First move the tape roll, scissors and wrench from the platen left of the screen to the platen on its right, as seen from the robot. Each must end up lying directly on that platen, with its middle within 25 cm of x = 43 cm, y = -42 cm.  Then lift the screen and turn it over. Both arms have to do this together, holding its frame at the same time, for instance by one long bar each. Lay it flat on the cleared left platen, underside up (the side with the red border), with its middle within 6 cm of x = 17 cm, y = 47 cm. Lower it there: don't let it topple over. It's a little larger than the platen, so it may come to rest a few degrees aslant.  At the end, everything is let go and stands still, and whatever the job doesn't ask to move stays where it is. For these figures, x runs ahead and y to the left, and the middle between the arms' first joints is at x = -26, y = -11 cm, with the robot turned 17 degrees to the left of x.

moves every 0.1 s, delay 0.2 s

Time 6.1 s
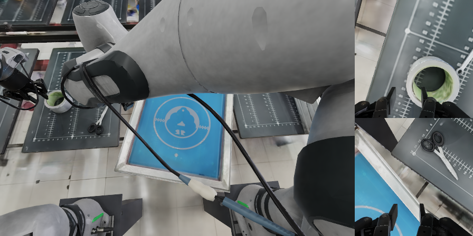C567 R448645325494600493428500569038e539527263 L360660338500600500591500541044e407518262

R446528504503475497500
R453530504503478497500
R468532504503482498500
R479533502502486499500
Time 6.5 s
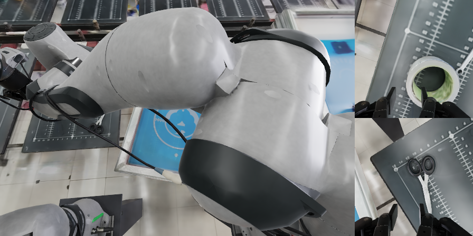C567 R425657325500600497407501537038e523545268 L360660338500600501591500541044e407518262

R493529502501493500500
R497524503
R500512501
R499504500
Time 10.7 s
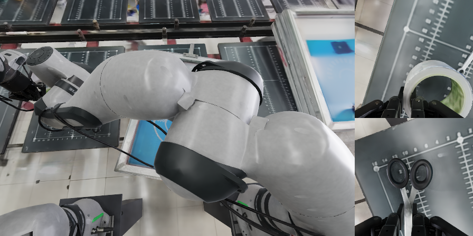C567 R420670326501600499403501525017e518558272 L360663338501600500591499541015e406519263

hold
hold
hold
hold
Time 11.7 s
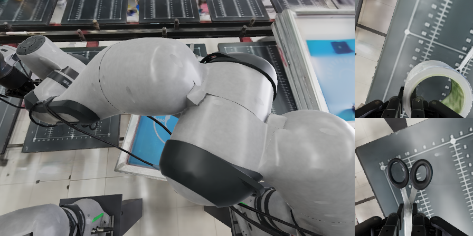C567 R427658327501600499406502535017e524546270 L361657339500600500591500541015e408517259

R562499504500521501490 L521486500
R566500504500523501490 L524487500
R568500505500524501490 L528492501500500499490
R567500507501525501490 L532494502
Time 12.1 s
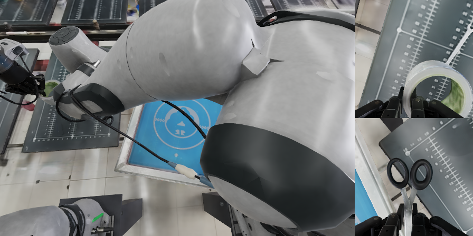C567 R450657329501600499420502560017e534533267 L368652340500600500591500541015e411514256

R567500510501525501490 L535497502501500499490
R567500512500524501490 L538498502
R566500516500524501490 L539499502501499499490
R565500519500524500490 L539499503
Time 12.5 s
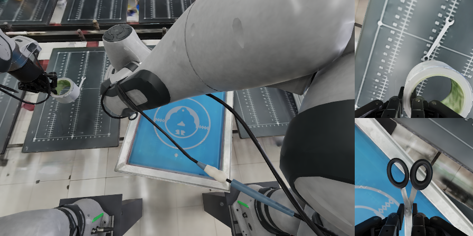C567 R479657333500600499447501585017e547522265 L383650341501600501591498541015e415513253

R563500520501524500490 L539499503501500499490
R562500522501524501490 L540499503
R562500524501524501490 L541499502501500498490
R562499526500524500490 L541499503
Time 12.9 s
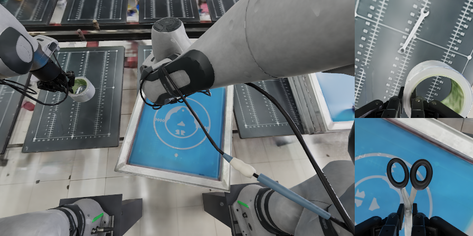C567 R510657343500600499486501599017e557517264 L402650343503600501591497541015e419512251

R561499527500525500490 L540499503
R561499527500525501490 L539499503501499499490
R562500527500524501490 L539499503
R561500528500524500490 L539500502
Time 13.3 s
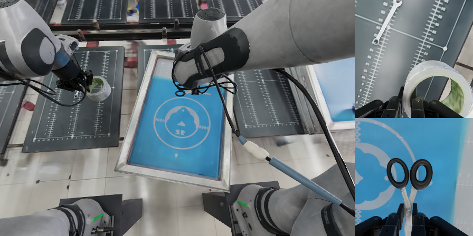C567 R534657353500600499520501598017e563516267 L417650344504600502591496541015e422511250

R560500528500524500490 L540500503501500499490
R560501529500524500490 L540500504
R561500529500524500490 L539500503501500498490
R561500529500524500490 L540500503
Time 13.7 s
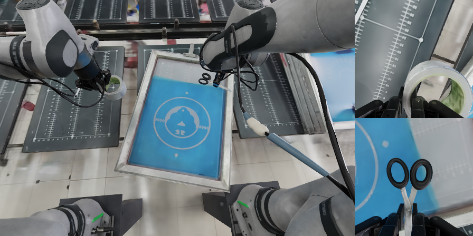C567 R561656364499600500554501584017e568517272 L433650345505600503591494541015e425511251

R560500530500524500490 L540500503
R561500529500524500490 L540500503
R561501529500524500490 L539500502501500499490
R561501530500524500490 L539500501
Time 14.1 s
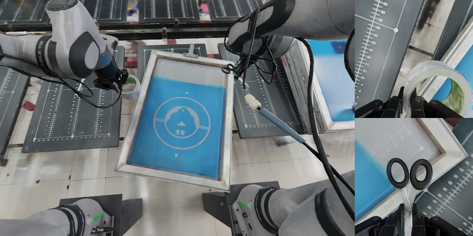C567 R591657377500600500583500555017e572522281 L452650346507600504591493541015e429512252

R559505530500524500490 L539500500
R557508529500523501490 L540501500500500499490
R547517524500520501490 L540500500
R540523520500518500490 L539500499500500499490
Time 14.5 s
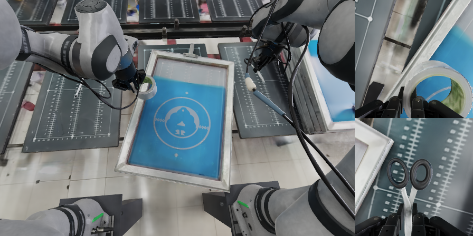C567 R616659387499600500597501523017e577531292 L469650346508600504591491541015e433513255

R522529514500511500490 L539500498
R510530510500505500490 L539500497501499499490
R502523506 L539500497
R501516504 L539500496
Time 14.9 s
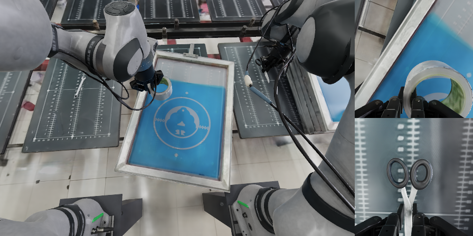C567 R624670391499600499600501509017e580540300 L484650345509599505591490541015e436515257

R500510503 L539500496500500499490
R501508502 L539500496
R502504502 L539500495
R501501503 L539500494501500499490
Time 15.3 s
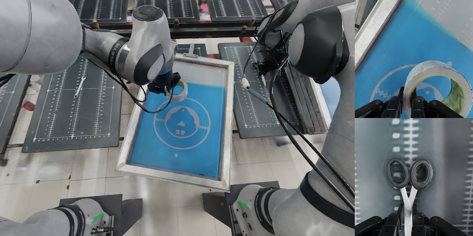C567 R624675391499600499600501508017e580543303 L501650343510599506590488541015e441517259

R500499503501500500516 L539500493
R500500502501500500516 L538500494
R500500501501500500516 L539500494
R501500501501500500508 L540499494500500499490
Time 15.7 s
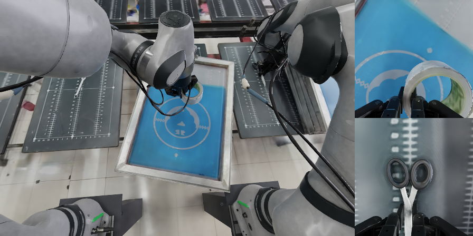C567 R625676392500600500600500508029e580544303 L520650339511599507590487541015e447520262

R500490500 L538499493
R500480500 L538500493
R500468499 L539500494501500499490
R501464498499500501500 L540500494
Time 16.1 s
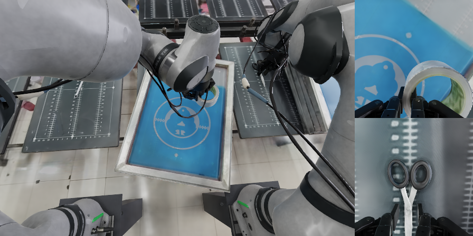C567 R624670393499600501600501508033e581540301 L536650336513599507590486541015e453524264

R503457496499500504520 L538500494
R505451495498500508520 L538500494
R511442491498500510517 L545499494500500499490
R515439489499500511508 L550499493
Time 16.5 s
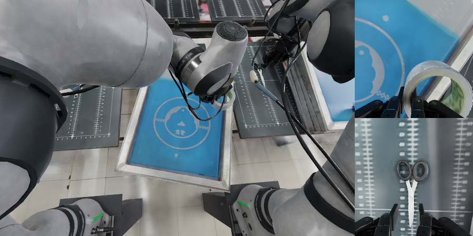C567 R625654391493600500599507508045e583533295 L551650333514599508590485541015e460528265

R517441485499500511500 L558500491501500499490
R517443483499500511500 L563500490
R517448486499499510500 L565501489501500499490
R515452487499499509500 L564502491501500499490
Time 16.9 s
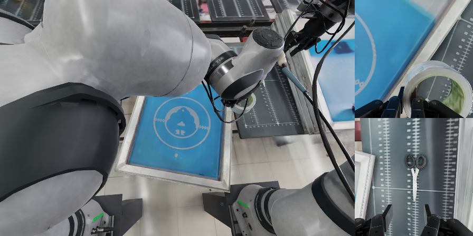C567 R633626385475597499597525508053e592526287 L578650328516598509590482540015e473540266

R512461490499500508500 L559506493501500498490
R511466491499500507500 L557510493
R509474493499500505500 L546517495
R507478495499500504500 L539522497500499499490
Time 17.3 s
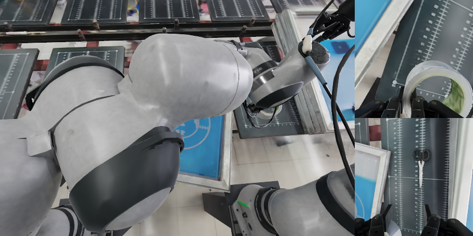C567 R638609380465594498593535508053e597524284 L602654323518598510590480540015e486557266

R503490499 L524525499
L513525500
R500503501 L504519501
L502513502
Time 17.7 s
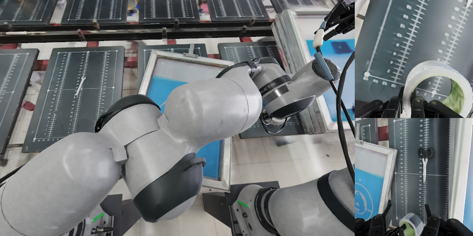C567 R640605379462592497592538507053e599524283 L611666322518598510589479541015e493573265

L501508501
L501506501
L501502501
hold
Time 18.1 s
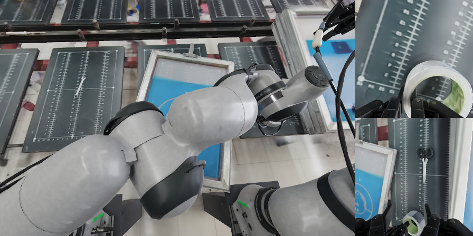C567 R640605379462593497592538507053e599525284 L611669322518598510589480541015e494577265

hold
hold
hold
hold
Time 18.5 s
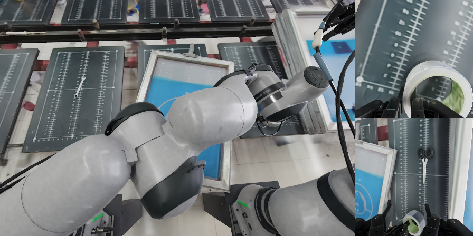C567 R640605379462593497592538507053e599525284 L611669322518598510589479541015e494578265

L500499500500500500524
L500499499500500500524
L500499499500500500523
L499501499500500500515
L499491500500500500506
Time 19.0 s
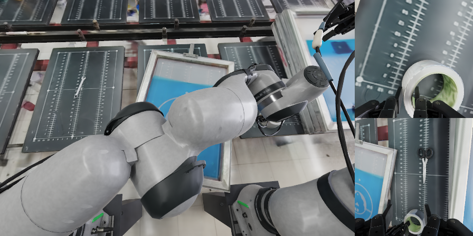C567 R640605379462593497592538507053e599525284 L611669322518598510589479540035e493576265

L498479501
L485471503500501501494
L472473504499502502494
L455485508499503501500
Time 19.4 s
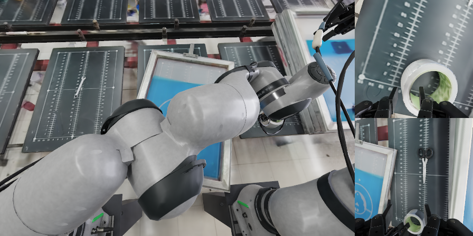C567 R640605379462593497592538507053e599525284 L610662323518598510589479540036e491570265

L446493510499504501500
L436501509499505501500
L433500510499505501500
L431499511499505501500
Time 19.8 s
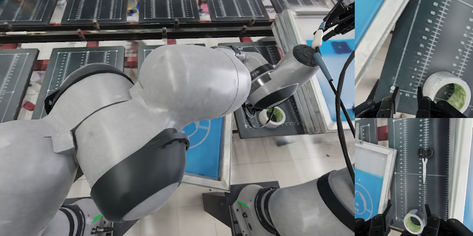C567 R640605379462593497592538507053e599525284 L588657328516598508592482535032e480550268

L431500511499505501500
L432500511499505501500
L432500511499505501500
L432499511499505501500
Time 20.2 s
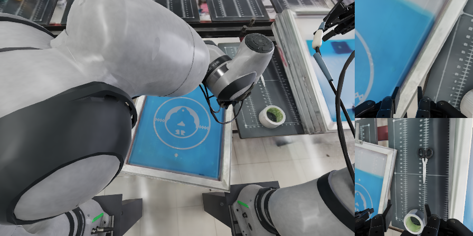C567 R640605379462593497592538507053e599525284 L559657334514599506594485529032e465535269

L432499511500505501500
L432500511500505501500
L432500511499505501500
L433499512499505501500
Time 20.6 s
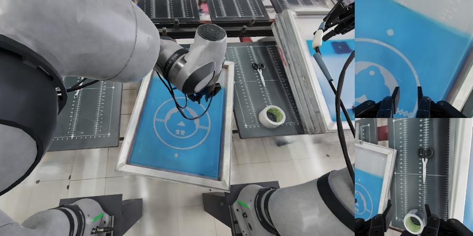C567 R640605379462593497592538507053e599525284 L529657339512599504597487522032e452526268

L434499512500505501500
L434499511500505501500
L433500511499505501500
L432499513499505501500
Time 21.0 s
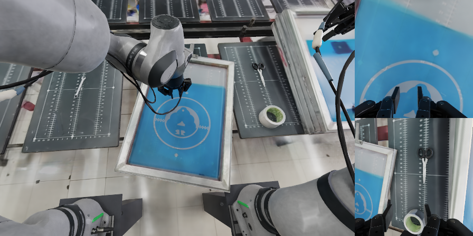C567 R640605379462593497592538507053e599525284 L500657345510599503598490516032e441521265

L433499513500505501500
L434499513500505502500
L433500512500505502500
L433500513499505502500
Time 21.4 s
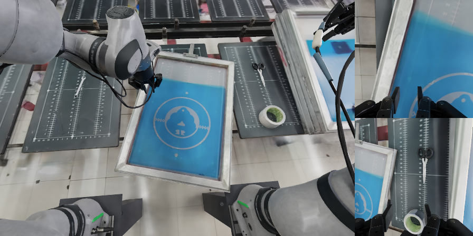C567 R640605379462593497592538507053e599525284 L470657351508600502599492509032e433518264

L432500513500505502500
L433499514500505502500
L433499514500505502500
L433500514499505502500
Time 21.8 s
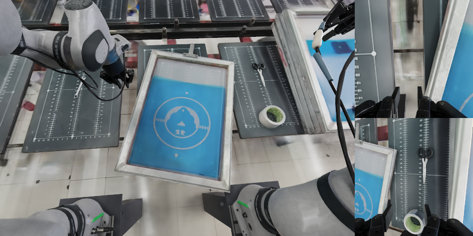C567 R640605379462593497592538507053e599525284 L437657357505600501600495501032e424518265

L432501515499505502500
L433501516499505502500
L433501516500505502500
L439505514500505501500
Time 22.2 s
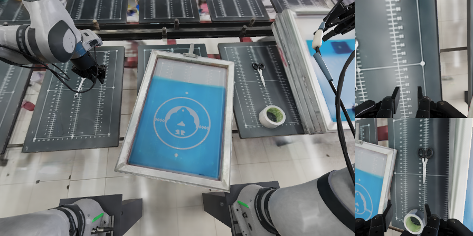C567 R640605379462593497592538507053e599525284 L408657363503600500600497494032e417521268

L445510512500504501500
L462521510499503501500
L475529508499503501500
L491531505
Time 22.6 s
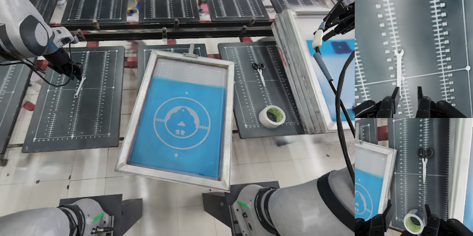C567 R640605379462593497592538507053e599525284 L388661367501600500599499490032e411525273

L496526503
L499512501
L499502501
L499498501
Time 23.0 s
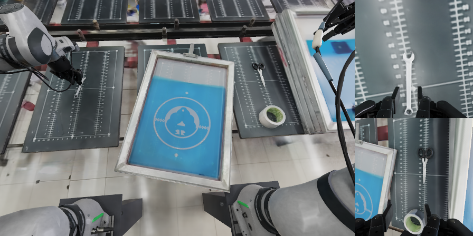C567 R640605379462593497592538507053e599525284 L386671368501600500599499489032e408530279

hold
hold
hold
L500508500
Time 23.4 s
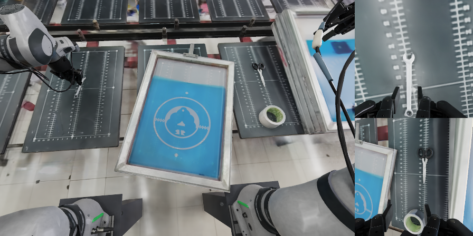C567 R640605379462593497592538507053e599525284 L386671368501600500599499488032e408531279

L500515501
L500517502
L499513502
L499505501
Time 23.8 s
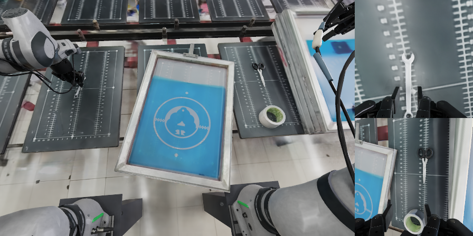C567 R640605379462593497592538507053e599525284 L386676368501600499599499488032e407532280

L500503501
L500503502
L500503502
L500503501
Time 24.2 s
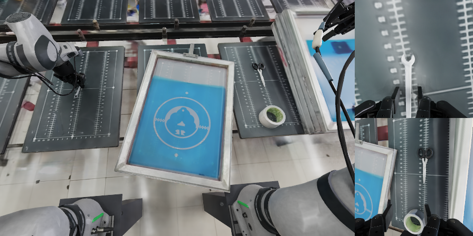C567 R640605379462593497592538507053e599525284 L386677368501600499599499488032e407534282

L500503501
L500503501501500501468
L500502501501500501468
L500502500500499500471
